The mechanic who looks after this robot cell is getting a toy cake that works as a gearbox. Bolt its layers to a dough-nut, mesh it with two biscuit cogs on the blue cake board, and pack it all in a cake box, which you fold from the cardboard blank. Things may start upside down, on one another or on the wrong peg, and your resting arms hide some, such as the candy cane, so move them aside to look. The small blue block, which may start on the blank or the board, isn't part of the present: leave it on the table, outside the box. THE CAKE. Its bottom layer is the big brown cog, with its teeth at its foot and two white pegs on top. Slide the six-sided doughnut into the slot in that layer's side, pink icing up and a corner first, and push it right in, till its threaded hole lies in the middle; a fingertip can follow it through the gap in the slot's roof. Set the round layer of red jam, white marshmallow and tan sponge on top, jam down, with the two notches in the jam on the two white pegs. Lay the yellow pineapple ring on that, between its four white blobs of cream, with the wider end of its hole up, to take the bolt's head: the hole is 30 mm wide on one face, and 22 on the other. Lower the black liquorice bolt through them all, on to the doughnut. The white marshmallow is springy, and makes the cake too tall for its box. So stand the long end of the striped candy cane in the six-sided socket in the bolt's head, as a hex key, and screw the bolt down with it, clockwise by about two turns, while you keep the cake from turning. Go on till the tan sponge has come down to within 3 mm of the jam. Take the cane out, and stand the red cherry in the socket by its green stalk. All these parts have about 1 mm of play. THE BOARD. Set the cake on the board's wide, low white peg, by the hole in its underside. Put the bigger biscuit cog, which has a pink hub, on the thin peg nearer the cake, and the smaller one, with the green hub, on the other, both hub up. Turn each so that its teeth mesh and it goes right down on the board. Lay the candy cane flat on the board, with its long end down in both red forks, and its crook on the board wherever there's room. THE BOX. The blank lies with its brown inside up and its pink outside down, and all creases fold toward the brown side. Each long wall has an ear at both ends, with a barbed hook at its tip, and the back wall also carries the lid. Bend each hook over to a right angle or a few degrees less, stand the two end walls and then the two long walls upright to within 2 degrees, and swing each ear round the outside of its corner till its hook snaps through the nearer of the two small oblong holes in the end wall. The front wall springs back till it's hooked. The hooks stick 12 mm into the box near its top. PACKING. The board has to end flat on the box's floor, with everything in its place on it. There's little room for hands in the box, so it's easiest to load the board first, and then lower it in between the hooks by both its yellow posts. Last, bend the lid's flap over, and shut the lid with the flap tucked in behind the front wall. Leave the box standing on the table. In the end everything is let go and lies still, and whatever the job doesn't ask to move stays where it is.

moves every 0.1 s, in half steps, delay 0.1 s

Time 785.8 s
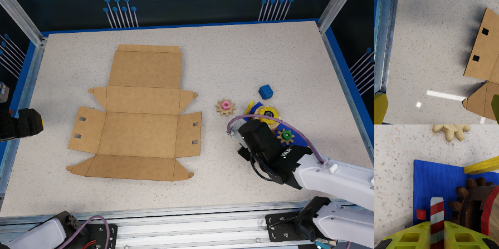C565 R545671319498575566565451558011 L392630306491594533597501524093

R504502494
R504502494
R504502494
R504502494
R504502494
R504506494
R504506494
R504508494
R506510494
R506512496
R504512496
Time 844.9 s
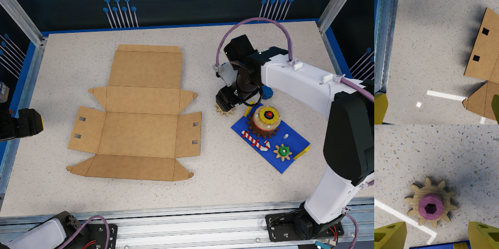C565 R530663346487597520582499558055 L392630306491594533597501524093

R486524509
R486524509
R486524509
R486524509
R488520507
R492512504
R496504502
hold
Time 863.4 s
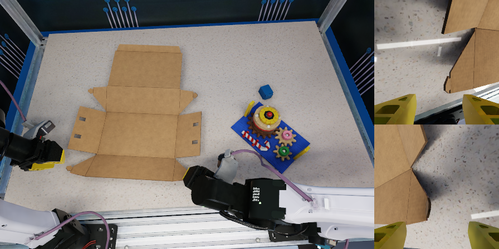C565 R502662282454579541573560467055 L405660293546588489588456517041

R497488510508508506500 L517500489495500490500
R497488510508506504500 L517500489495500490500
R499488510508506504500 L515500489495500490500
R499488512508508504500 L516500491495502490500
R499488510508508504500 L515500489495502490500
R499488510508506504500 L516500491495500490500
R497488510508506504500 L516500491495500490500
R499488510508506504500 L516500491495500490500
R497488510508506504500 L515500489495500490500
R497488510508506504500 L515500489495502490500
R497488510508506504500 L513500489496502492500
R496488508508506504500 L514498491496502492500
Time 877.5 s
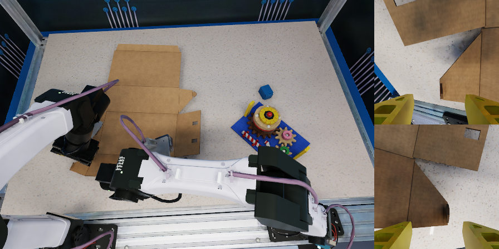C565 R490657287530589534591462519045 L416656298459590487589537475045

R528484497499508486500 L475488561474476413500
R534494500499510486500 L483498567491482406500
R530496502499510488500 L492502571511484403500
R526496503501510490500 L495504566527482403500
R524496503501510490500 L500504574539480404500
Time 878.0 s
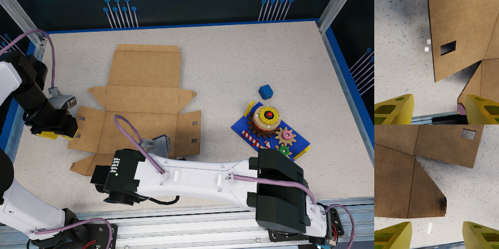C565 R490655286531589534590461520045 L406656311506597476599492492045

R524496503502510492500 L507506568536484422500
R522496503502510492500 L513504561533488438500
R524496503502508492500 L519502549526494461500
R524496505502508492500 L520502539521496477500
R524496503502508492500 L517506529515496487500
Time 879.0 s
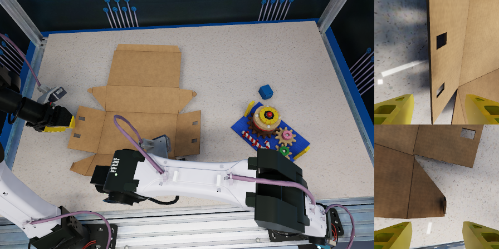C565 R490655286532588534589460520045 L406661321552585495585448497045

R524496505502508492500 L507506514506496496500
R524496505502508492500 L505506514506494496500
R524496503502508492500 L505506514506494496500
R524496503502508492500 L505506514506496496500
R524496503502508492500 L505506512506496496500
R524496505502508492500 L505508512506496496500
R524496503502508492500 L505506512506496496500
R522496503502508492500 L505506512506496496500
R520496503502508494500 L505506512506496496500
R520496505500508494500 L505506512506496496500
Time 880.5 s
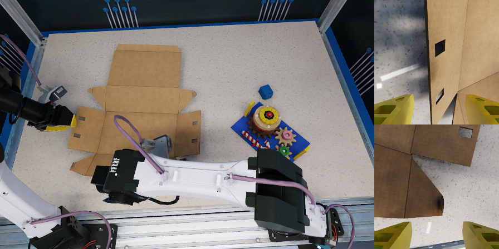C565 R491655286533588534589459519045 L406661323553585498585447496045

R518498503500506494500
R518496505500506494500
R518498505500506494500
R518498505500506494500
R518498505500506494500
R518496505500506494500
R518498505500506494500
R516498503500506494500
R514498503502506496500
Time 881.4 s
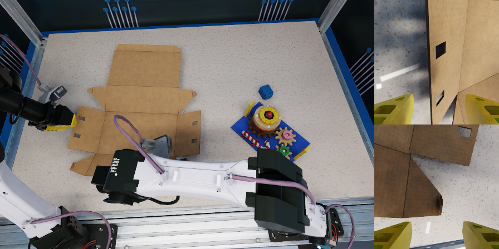C565 R491655285534588534589459519045 L406662323553585498584447497045

R514498503502506496500
R514498503502506496500
R514498505500506496500
R514498505500506496500 L506508506500500498492
R514498505500506496500 L511516513500500496492
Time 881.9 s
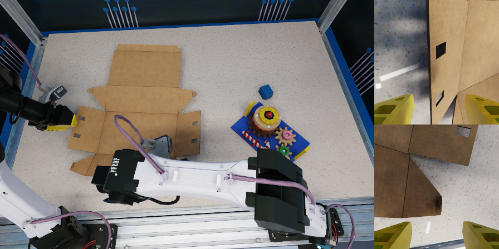C565 R491655285534588534589459519045 L406662323553584498584447497045

R514498503500506496500 L515524511500502496495
R514498503500506496500 L516526509
R512498501 L512520505
R510500501 L508514502
R508500502 L506512500
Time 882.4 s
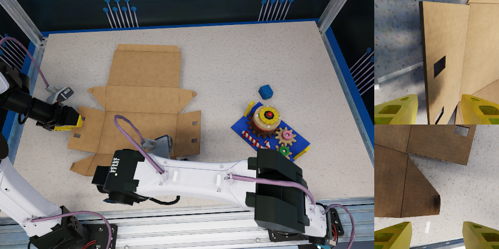C565 R492654285534588533589458519045 L409665325555583497583445497038

R508500502 L508514500
R506500502 L510516497
R506500502 L510516499
R506500502 L508514500
R506500502 L504510500
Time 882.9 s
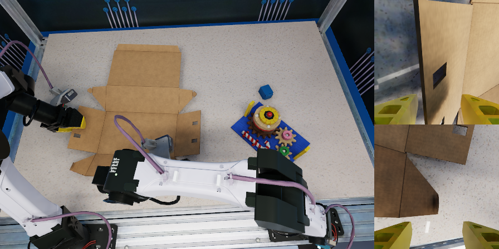C565 R492654285535588533589458518045 L411668325555583497583445497038

R506500502 L502506500
R506500502
R506500502
R506500502
R506500502 L502502498
R504500502 L502502498
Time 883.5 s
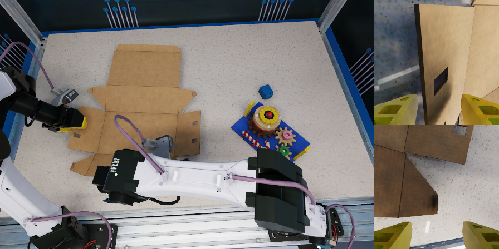C565 R492654285535587533589457518045 L411669325555584498584445497038

R504500502
R504500502
R504500502
R504500502
R504500502
R504500502
R504500502
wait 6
L500500500500500500481
L500500498500500500481
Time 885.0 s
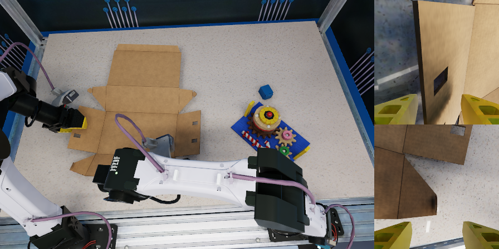C565 R493654286536587533589458517045 L411669325555583498583445497034

L500500500500500500490
hold
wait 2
L498494496503498518500
L499488490504496532500
L497482486504496548500
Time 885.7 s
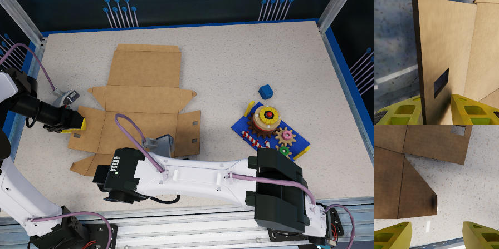C565 R493654286536588533589458517045 L413670324555584497584445498020

L485474489505496562500
L476472491505496568500
L468474492506492572500
L465476490506492572500
L463476490506492574500
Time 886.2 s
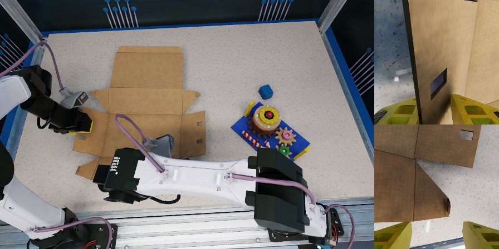C565 R493654286536587533589457517045 L417667321532595498595468499020

L461476488504492576500
L459478488504490576500
L459478484504490574500
L461480482504488570500
L461482478501488568500
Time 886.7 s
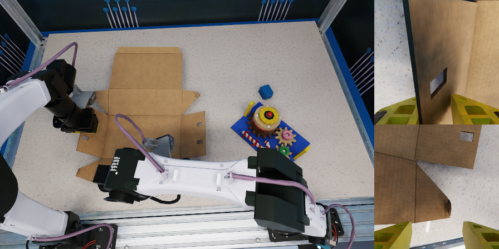C565 R493654286536587533589457517045 L420664320501600500600499499020

L463482476499488568500
L465482472499488566500
L466482468497486566500
L466484464495484564500
L468484462493484564500
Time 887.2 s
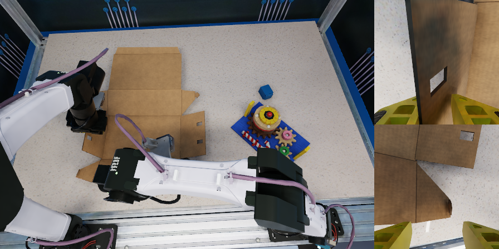C565 R493654286536587533589457517045 L423662319474597502597526501021

L466484466493484562500
L466486466491484559500
L464488466491484553500
L466488466491486551500
L468488466490486549500
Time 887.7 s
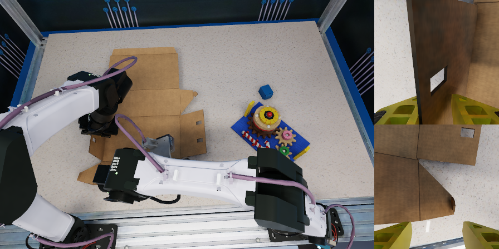C565 R493654286536587533589457517045 L426661317452588502588548505021

L470488465490488547500
L466490468490490539500
L465490472492492530500
L463490476491492524500
L465490478491494522500
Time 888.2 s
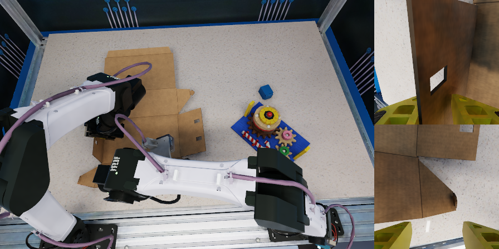C565 R493654286536587533589457517045 L427661315442581499581558508021

L467490480491496520500
L467490482491498520500
L467490482491498520500
L467490482491498520500
R509468512501502516480 L467490484491498520536
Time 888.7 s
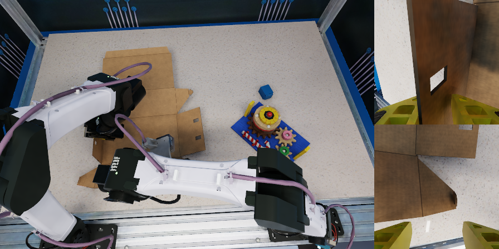C565 R493654286536587533589457517045 L426661315441581498580559509021

R515436523502504532480 L469490484491498520536
R518428541491514561489 L481462487497500518520
R505428556482522589500 L494428494505500516500
R488452571475526607500 L500406498509500516500
R464474580474526615500 L508388508515502513500
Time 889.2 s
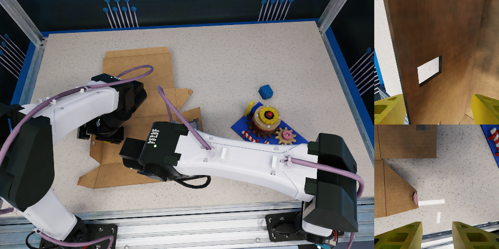C565 R507646290527594521595471508026 L426661313439579494578562508057

R444486587484514623500 L490380501516498501500
R435484593498506628500 L468376494515494489500
R431476604523494633500 L425374480514486463500
R428462618545488638500 L390378472511482441500
R426456624563484639500 L364394463521492435500
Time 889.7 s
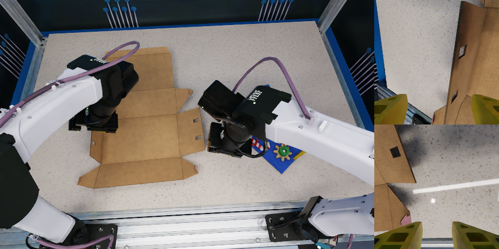C565 R518651300485599502598516485026 L427647314446584498583554516057

R424446628573484638500 L364410461533506436500
R426470622572484615500 L370432467555526447500
R436494617569484595500 L373452478574536458500
R435496605566484575500 L420468502561538479500
R431496594561486559500 L465470528546538496500
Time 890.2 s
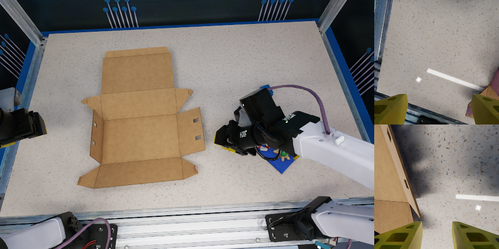C565 R519663309441580512578561483026 L394633301488598515592505539057

R428478584556486547500 L502472542528538507500
R426448580556488541500 L499476528520524509500
R426424582556490539500 L493478518515514511500
R430430572552490535500 L491480514513508513500
R439434561544492532500 L489480513513506513500
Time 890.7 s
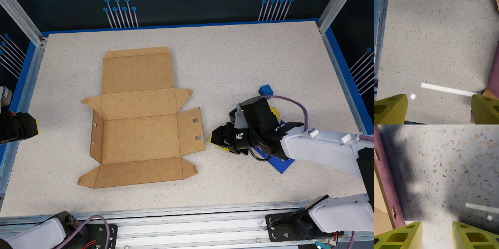C565 R516671314433572517571569488026 L393632304496596528596496527057

R443432555542492530500 L489480511513506513500
R446428551539492528500 L486480509511504513500
R448430549539490528500 L486478509511504513500
R448432547537492526500 L486478509511504513500
R448432547537492526500 L486478509511504513500
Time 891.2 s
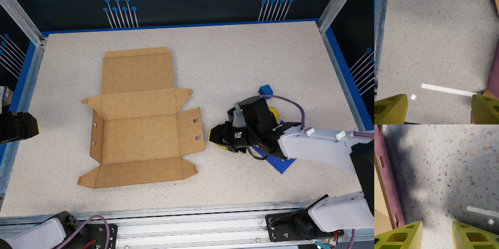C565 R515672315432571518570570490026 L393632304496596528597496526057

R448432547537492528500 L486478509511504513500
R450432549537492526500 L486478509511504513500
R450432549537492526500 L488480507511504511500
R450432547537492526500 L488482505508502510500
R450432547537492526500 L490488503506500508500
R450432547537492526500 L492492500502498506500
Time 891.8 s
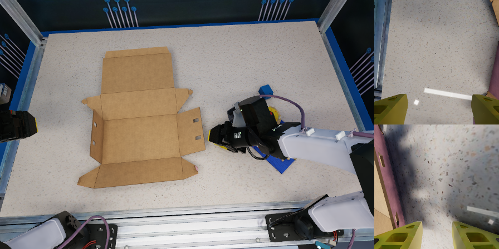C565 R514672315432571518570571490026 L393631306494595532597498524057

R450432549537492526500 L492492500
R450432547537492526500 L494494498
R450432549537492526500 L492494498
R450432547537492526500 L492494498
R450432547537492526500 L492494498
R450432547537492526500 L492494498
R450432547537492526500 L494494498
R450432547537492526500 L494494498
R452432548537492526500 L494494498
R458436548535494524500 L494496498
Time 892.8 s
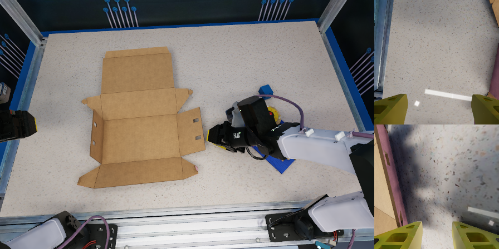C565 R513671315430569518569572493026 L392630306493594532597499523057

R464442546531496522500 L494496498
R470448544529498519500 L494496500
R470450542529498519500 L494496500
R472450541529498519500 L494496498
R472450541529498519500 L494496498
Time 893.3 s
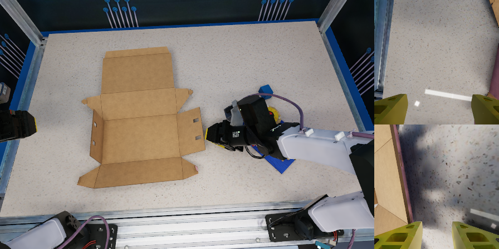C565 R512669316428567519567574495026 L392630306493594532597499524057

R463432552537498522500 L494496498
R455414564545498528500 L494496498
R455416562545498528500 L494496498
R461422558541498526500 L494496500
R476452537527498517500 L496496500
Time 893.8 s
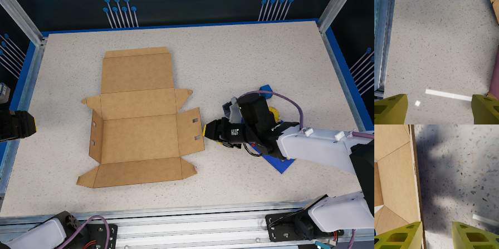C565 R510666318426563522565576500026 L392630306492594532597500524057

R489478521512500507500 L496496500
R491478518512500507500 L498496502
R489476521514500507500 L498496502
R487472525517500511500 L498496502
R485470527519500511500
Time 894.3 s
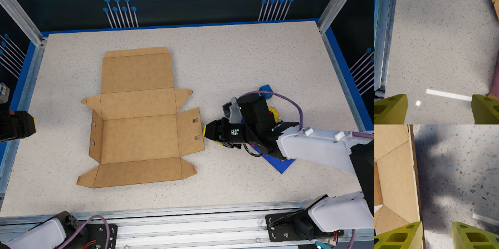C565 R510667318426564521565576498026 L392630305492594532597500524057

R485468529519500511500
R485468529519500511500
R485468529519500511500
R485468529519500511500
R483468529519500511500
R485468529519500511500
R485468527519500511500
R485468527519500511500
R485470527519500511500
R485468527519500511500
R485468529519500511500
R485468529519500511500
R485468527519500511500
R483468527519500511500
R485468527519500511500
R485470527519500511500
R485468527519500511500
R485468527519500511500
R485468529519500511500
R485468527519500511500
R485468527519500511500
R480456535525500515500
R474444543531500518500
R474446543531500518500
